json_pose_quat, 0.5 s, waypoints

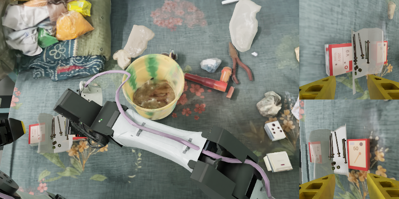R 241 238 104, 25 49 -83, 12 -87 -48, 37. L 218 413 102, 39 -41 -82, 14 -86 50, 36. Camera 1 7 875, 37 6 -93, 3 -100 -5
{"right": {"position": [0.241, 0.238, 0.104], "rotation": [0.253, -0.957, -0.027, -0.140], "gripper": 0.037}, "left": {"position": [0.218, 0.413, 0.102], "rotation": [0.240, 0.947, 0.119, 0.177], "gripper": 0.036}}

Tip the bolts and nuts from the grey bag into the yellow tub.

{"right": {"position": [0.242, 0.244, 0.104], "rotation": [0.257, -0.956, -0.024, -0.141], "gripper": 0.036}, "left": {"position": [0.217, 0.404, 0.103], "rotation": [0.266, 0.939, 0.122, 0.183], "gripper": 0.035}}
